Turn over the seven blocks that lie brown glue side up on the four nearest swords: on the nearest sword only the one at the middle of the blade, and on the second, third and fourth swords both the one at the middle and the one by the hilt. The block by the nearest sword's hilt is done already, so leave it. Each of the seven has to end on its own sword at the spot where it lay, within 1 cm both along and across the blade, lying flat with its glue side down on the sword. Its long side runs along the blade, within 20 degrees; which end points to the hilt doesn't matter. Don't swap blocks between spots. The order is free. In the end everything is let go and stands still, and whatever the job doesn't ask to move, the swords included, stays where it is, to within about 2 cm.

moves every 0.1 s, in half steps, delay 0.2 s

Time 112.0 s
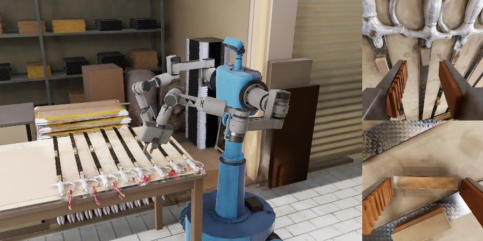C520 R462696736534594496491499400055 L461672623461590518412470462026

R500500500500500500492
R500500500500500500492
R500500500500500500492
R500500500500500500495
R500500500500500500506
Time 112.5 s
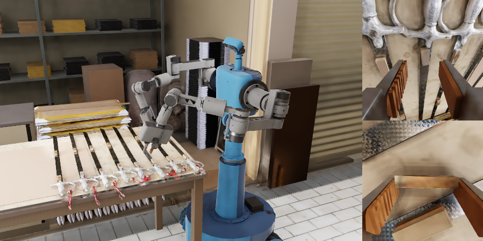C520 R462696736534594496491499400047 L461672623461590518412470462026

R496490499499498502500
R493482495498498506500
R486480491498498510500
R482484491500496513500
R481486489499494515500
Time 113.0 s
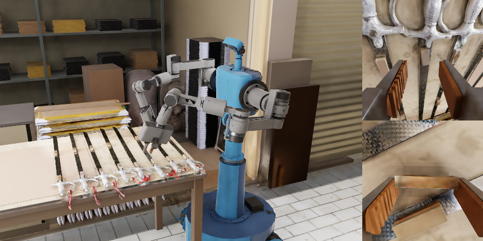C520 R461694736531595496492498400047 L461672623461590518412470462026

R479488486497494514500
R478492485496494516500
R476494485498494516500
R475494487498494516500
R476496485498494518500
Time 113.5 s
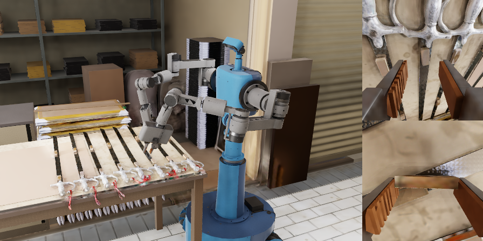C520 R456691732518598496498496400047 L461672623461590518412470462026

R476498485498494518500
R476498485498494516500
R476498485498494516500
R478500485498492518500
R478500485498492518500
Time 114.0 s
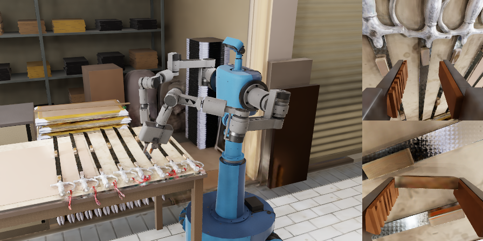C520 R449690728503600494505494400047 L461672623461590518412470462026

R476500485498494516500
R476500485498494516500
R476500485498494518500
R476500485498494518500
R478500485498494516500
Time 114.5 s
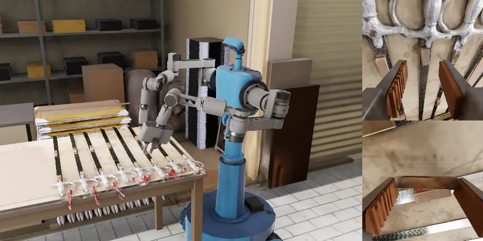C520 R443690724486599492512494401047 L461672623461590518412470462026

R478500485496494516500
R476500485496492516500
R476500485498494516500
R478500484498494518500
R478502484498494518500
